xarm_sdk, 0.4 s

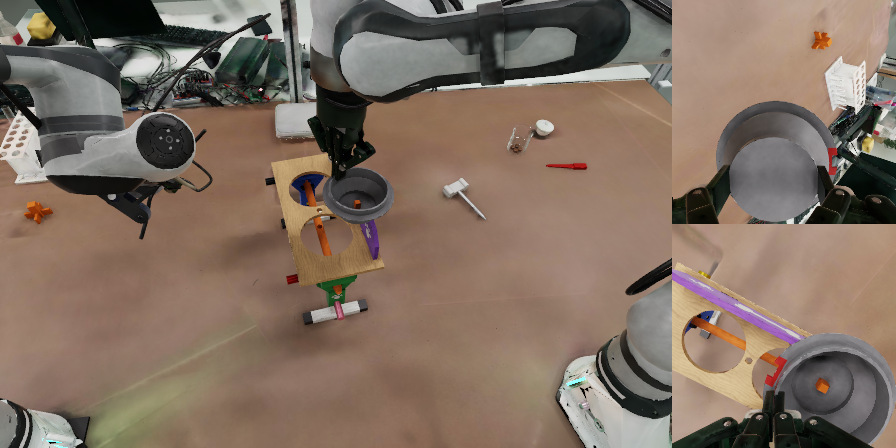R 314 -53 341, -2 3 -100, -79 -62 0, 4. L 439 320 271, 62 43 -65, 27 66 70, 72. Camera -202 3 857, 62 -6 -79, -10 -99 0
right.set_servo_cartesian([314.5, -53.3, 341.4, -179.9, 2.0, -51.9])
right.set_gripper_position(36)
left.set_servo_cartesian([438.5, 320.3, 270.6, 133.1, 17.1, 140.4])
left.set_gripper_position(699)

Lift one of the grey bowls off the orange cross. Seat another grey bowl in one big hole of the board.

right.set_servo_cartesian([329.3, -8.9, 304.3, -178.9, 1.8, -52.4])
right.set_gripper_position(0)
left.set_servo_cartesian([439.4, 319.3, 271.6, 133.1, 17.2, 140.2])
left.set_gripper_position(309)
